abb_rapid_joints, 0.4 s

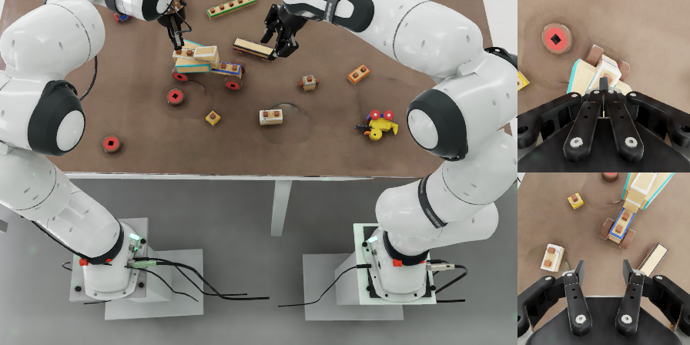R joints -6 4 33 -116 32 123 -96, 472 -40 157, -14 47 -87, 95 31 1, 55. L joints -39 0 13 -119 1 117 -132, 504 213 125, -2 3 -100, 94 33 -1, 0. Camera -275 -21 1153, 36 0 -93, 1 -100 0
T_ROB_R: MoveAbsJ [-5.7,3.9,33.5,-116.2,31.6,122.8,-95.9], vmax, fine, tool0;
T_ROB_R: g_MoveTo 55.4;
T_ROB_L: MoveAbsJ [-38.5,0.1,13.4,-118.8,1.4,117.2,-131.6], vmax, fine, tool0;
T_ROB_L: g_MoveTo 0.3;

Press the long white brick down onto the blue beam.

T_ROB_R: g_MoveTo 56.0;
T_ROB_L: MoveAbsJ [-39.0,1.4,10.6,-116.4,0.8,116.1,-134.8], vmax, fine, tool0;
T_ROB_L: g_MoveTo 0.1;
